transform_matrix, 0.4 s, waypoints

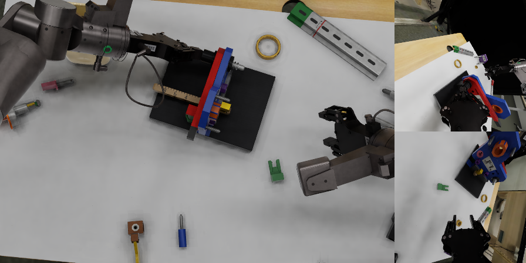R 387 -206 74, 35 39 -85, 82 31 48, 41. L 495 29 79, 10 -86 -50, -53 -47 71, 0. Camera 149 -7 1087, 20 2 -98, 10 -99 0
right matrix: -0.456 0.818 0.351 0.387 0.864 0.314 0.394 -0.206 0.212 0.483 -0.850 0.074; gripper: 0.041
left matrix: 0.845 -0.525 0.103 0.495 -0.191 -0.475 -0.859 0.029 0.500 0.706 -0.501 0.079; gripper: 0.000

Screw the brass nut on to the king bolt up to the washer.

right matrix: -0.651 0.641 0.407 0.386 0.741 0.653 0.156 -0.219 -0.166 0.403 -0.900 0.068; gripper: 0.042
left matrix: 0.844 -0.526 0.102 0.495 -0.192 -0.474 -0.860 0.029 0.501 0.706 -0.501 0.079
